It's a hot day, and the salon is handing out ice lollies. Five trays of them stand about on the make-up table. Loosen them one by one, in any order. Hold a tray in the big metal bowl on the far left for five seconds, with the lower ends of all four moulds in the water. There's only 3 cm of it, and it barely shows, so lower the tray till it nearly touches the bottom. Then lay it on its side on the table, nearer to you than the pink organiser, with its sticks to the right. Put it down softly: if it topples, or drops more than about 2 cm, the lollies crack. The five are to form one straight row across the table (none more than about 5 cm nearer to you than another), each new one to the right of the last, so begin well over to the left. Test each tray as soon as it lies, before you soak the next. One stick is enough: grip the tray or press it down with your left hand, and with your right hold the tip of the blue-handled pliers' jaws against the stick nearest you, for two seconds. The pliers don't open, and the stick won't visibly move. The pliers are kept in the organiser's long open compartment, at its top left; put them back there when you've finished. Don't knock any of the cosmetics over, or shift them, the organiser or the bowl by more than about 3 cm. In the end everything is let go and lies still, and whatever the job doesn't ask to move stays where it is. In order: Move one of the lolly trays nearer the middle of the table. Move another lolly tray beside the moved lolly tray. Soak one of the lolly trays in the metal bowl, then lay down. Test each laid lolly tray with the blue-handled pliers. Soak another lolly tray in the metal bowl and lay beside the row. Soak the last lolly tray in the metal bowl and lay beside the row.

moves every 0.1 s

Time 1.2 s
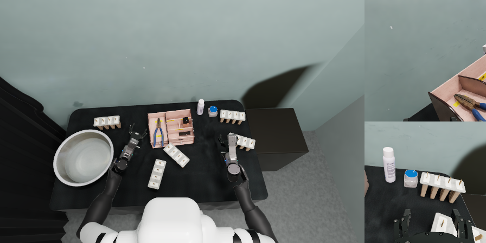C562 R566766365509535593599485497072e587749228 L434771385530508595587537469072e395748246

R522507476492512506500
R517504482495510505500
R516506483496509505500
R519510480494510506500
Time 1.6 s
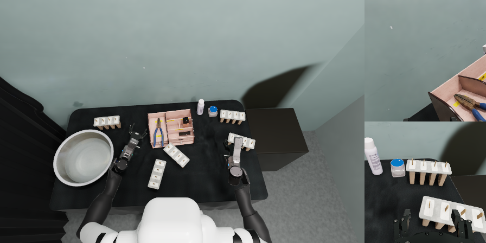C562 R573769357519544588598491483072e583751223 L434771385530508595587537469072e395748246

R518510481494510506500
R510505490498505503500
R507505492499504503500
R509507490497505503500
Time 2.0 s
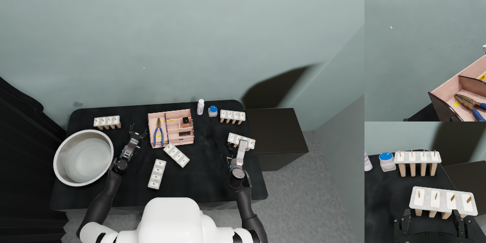C562 R578771352524549584597496475072e580752220 L434771385530508595587537469072e395748246

R509506490497505503500
R508504493498504503500
R506504494499503502500
R505504494499503502500
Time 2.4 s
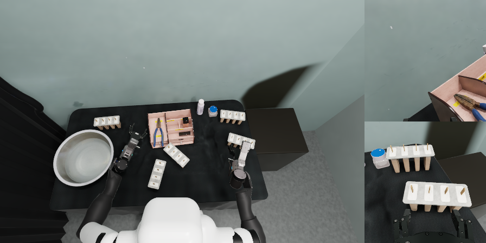C562 R581773349526552581595498470072e578753218 L434771385530508595587537469072e395748246

R505504494499503502500
R505503494498502502500
R505503494498502502500
R504502497
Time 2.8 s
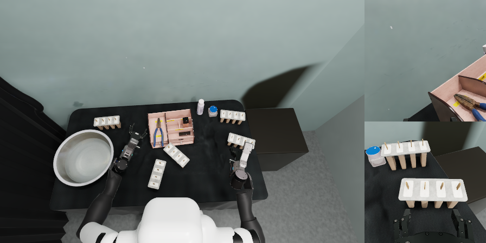C562 R582774347527555579595500467072e577753217 L434771385530508595587537469072e395748246

R502502499
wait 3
R503510505
R506519510
R507525514
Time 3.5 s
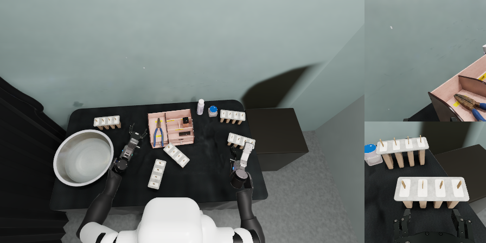C562 R584780350527555579594501467072e577754219 L434771385530508595587537469072e395748246

R508527517
R505516510
R504512511
R504511516
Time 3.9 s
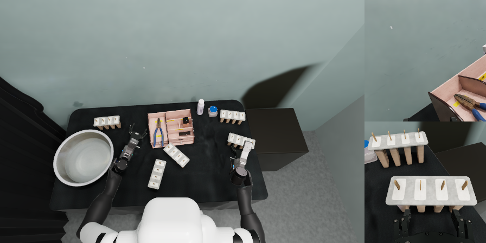C562 R587787355527555579594501467072e577754223 L434771385530508595587537469072e395748246

R505510514
R504507512
R503506511
R502505510
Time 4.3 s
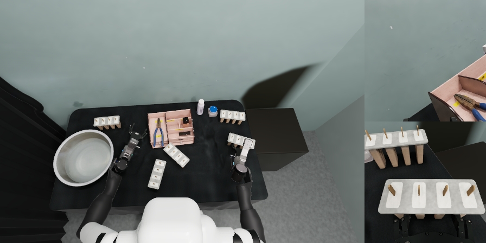C562 R589791359528555579594501467072e578754227 L434771385530508595587537469072e395748246

R502503508
R501503507
R501503507
R501502507
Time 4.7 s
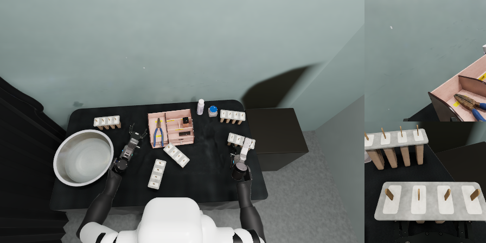C562 R589792362528555579594501467072e578755229 L434771385530508595587537469072e395748246

R502502507
R502502506
R501501504
R500499502
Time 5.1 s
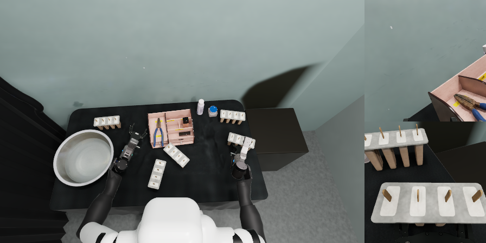C562 R590793363528555579594501467072e578755231 L434771385530508595587537469072e395748246

R499498501501500499460
R499498501501500499460
R499500500500500500460
R499500500500500500460
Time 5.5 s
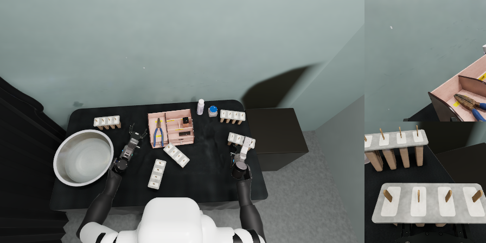C562 R590793363528555579594500467062e578755231 L434771385530508595587537469072e395748246

R499500500500500500460
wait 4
R498489500500499500490
R497479499500498500490
R491479496501491500490
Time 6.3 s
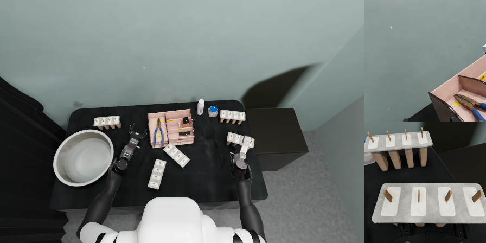C562 R587789363524556580596501471062e579754230 L434771385530508595587537469072e395748246

R484486492501484499490
R480495487500481499490
R481497487501481499490
R482497488501482499490
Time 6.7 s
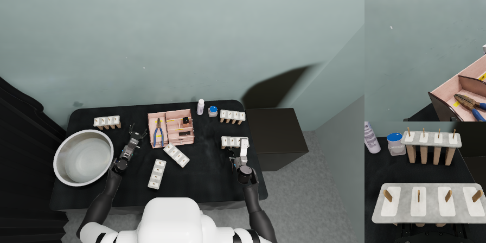C562 R577788358501555583600501497062e589747224 L434771385530508595587537469072e395748246

R481497488501482499490
R480496488501482499490
R480497488501481499490
R479498489501481499490
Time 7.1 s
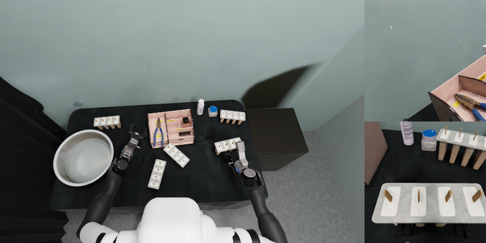C562 R567787353478554581597501525062e597739221 L434771385530508595587537469072e395748246

R480499488500482499490
R480499488500481499490
R480498489501481499490
R480499489501482499490
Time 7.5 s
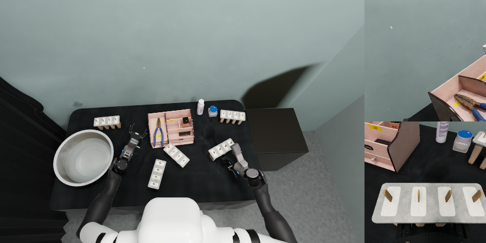C562 R557788347457555572586501551062e603733223 L434771385530508595587537469072e395748246

R478498490501482499490
R478497490501481499490
R479496490501481500490
R480496491501481500490
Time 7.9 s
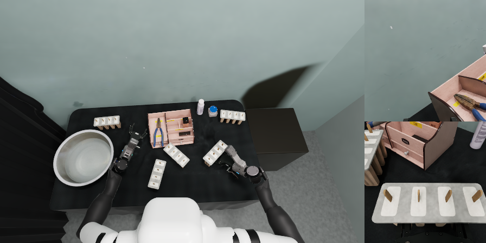C562 R547788342439555557569501573062e606730229 L434771385530508595587537469072e395748246

R479497491501481499490
R478496492501482500490
R478496492501482500490
R478496492501482500490
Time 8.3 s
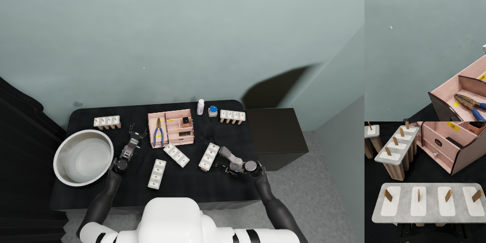C562 R538788336426556538546501589062e606730236 L434771385530508595587537469072e395748246

R477495492501482501490
R487495497501489501490
R489496498501491500490
R487498495501489500490
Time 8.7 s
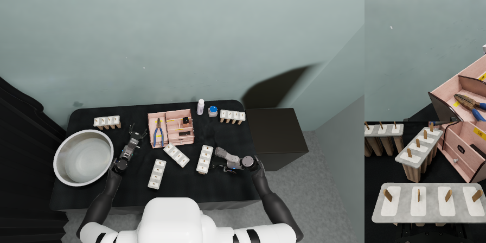C562 R531788333420556523529501596062e604731242 L434771385530508595587537469072e395748246

R485497495501489501490
R492497499501494501490
R495500501501497501490
R496503500501497500490
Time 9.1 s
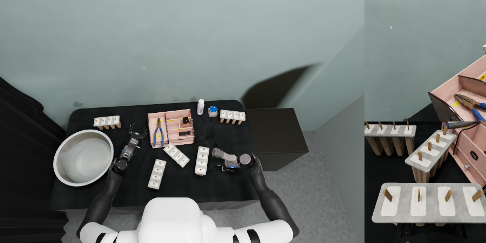C562 R528789331418555516520501598062e602733245 L434771385530508595587537469072e395748246

R496504500501497500490
R497503501501497501490
R497504501
R497504501500498500490e500498507
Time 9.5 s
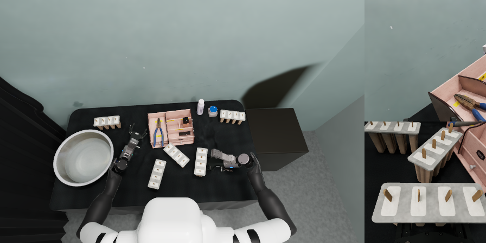C562 R526792331417555513516501599062e601734247 L434771385530508595587537469072e395748246

R498502501e502496506
R501499502
R502497502
R501497502
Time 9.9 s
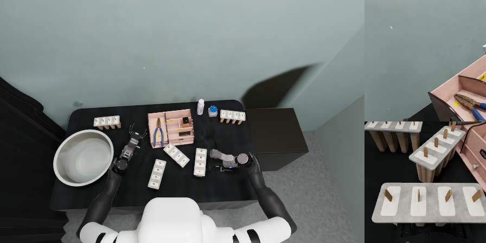C562 R526792331417555512515501599062e601734248 L434771385530508595587537469072e395748246

R501497502
R500497502
R500498502
R500498502
R501498501
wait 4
R500502500
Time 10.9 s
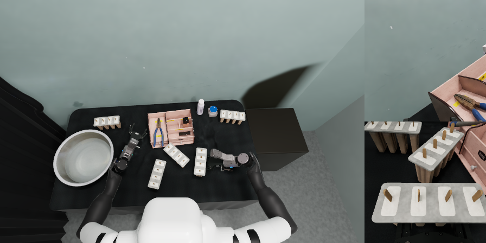C562 R526791331417555512515500599062e601733248 L434771385530508595587537469072e395748246

R500504500
R500506500
R499507499
R499507499
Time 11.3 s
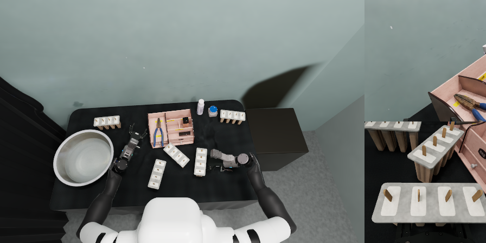C562 R526793331417555513515500599062e601734248 L434771385530508595587537469072e395748246

R499506499
R499507499
R499509499e501498504
R500500500500500500490
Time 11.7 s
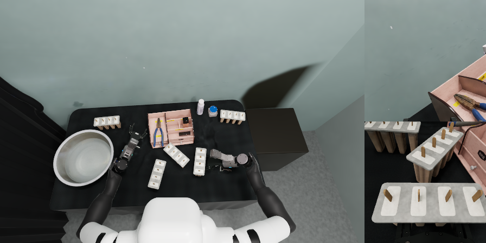C562 R525793332417553513515499599062e601734249 L434771385530508595587537469072e395748246

R500500500500500500490
hold
R498501500
hold
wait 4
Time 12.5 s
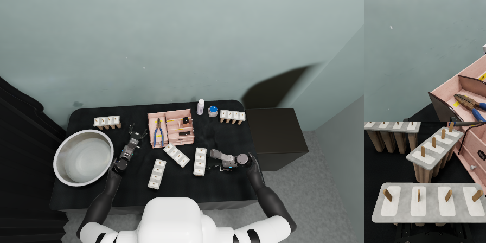C562 R525793332417553513515499599062e601734249 L434771385530508595587537469072e395748246

R500501500500500500514
R500501500500500500512
R500501500500500500510
R501501499
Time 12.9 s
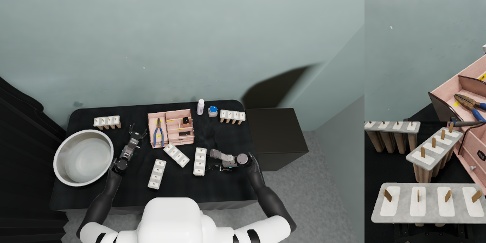C562 R525793332416553513515499599072e601733249 L434771385530508595587537469072e395748246

hold
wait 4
R510494498
R520488497
R530483501500503499500
